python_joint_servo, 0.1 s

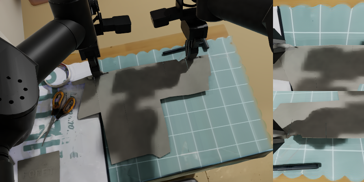R joints -94 -14 134 -47 -47 19 80, 510 -207 54, -40 0 -92, 92 0 -40, 9. L joints -87 6 -117 -43 33 34 -84, 507 102 54, -38 -1 -92, -92 -2 39, 9. Camera 160 39 756, 34 -7 -94, -19 -98 0
right.servo_j([-1.639, -0.247, 2.341, -0.814, -0.813, 0.336, 1.397])
right.gripper.move(0.009)
left.servo_j([-1.527, 0.099, -2.042, -0.751, 0.571, 0.589, -1.466])
left.gripper.move(0.009)

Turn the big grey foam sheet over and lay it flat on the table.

right.servo_j([-1.625, -0.239, 2.340, -0.792, -0.809, 0.328, 1.394])
right.gripper.move(0.000)
left.servo_j([-1.512, 0.087, -2.043, -0.728, 0.566, 0.575, -1.468])
left.gripper.move(0.000)
